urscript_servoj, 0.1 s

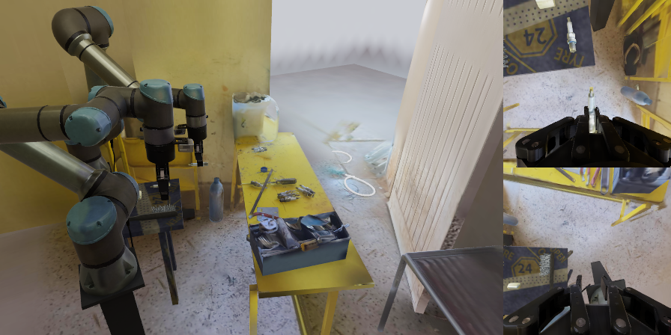R joints 62 -139 135 -83 -91 -195, 195 -263 192, -6 1 -100, -22 -98 1, 36. L joints 44 -83 121 -129 -91 -24, 412 63 71, 0 0 -100, 37 93 0, 11. Camera 66 -1050 728, 40 76 -51, 88 -47 0
servoj([1.0807, -2.4296, 2.3627, -1.4468, -1.5878, -3.3967]) # right
rq_move(150) # right
servoj([0.7612, -1.4429, 2.1173, -2.2555, -1.5815, -0.4170]) # left
rq_move(223) # left

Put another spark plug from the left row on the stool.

servoj([0.6104, -1.5769, 2.2598, -2.2643, -1.5809, -0.6847]) # left
rq_move(255) # left
